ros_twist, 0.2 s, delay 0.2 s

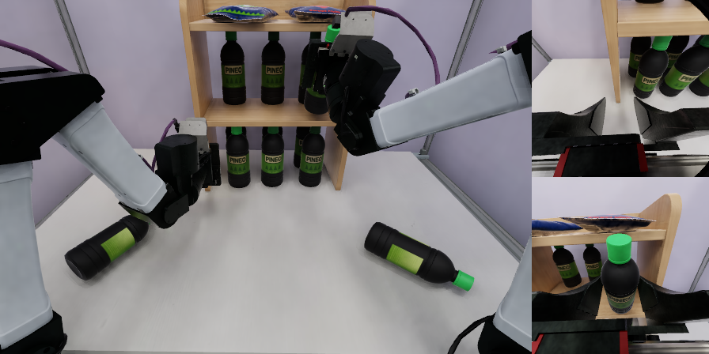R 490 -124 352, 92 1 39, 2 -100 -4, 65. L 447 167 115, 100 4 -9, 4 -100 -1, 55. Camera -137 7 459, 84 0 -54, 0 -100 1

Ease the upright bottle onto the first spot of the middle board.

right_twist: {linear: {x: 0.059, y: 0.004, z: -0.111}, angular: {x: -0.12, y: 0.32, z: -0.04}}
right_gripper: {position: 0.024}
left_twist: {linear: {x: -0.022, y: 0.001, z: -0.045}, angular: {x: 0.08, y: 0.56, z: -0.30}}
left_gripper: {position: 0.061}
